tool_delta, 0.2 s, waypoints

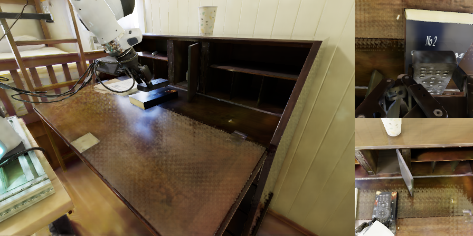R -132 210 684, 36 85 38, -76 3 65, 58. Camera 285, 0 47 88, 100 1 0

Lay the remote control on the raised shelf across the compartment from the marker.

R503461460500494515459
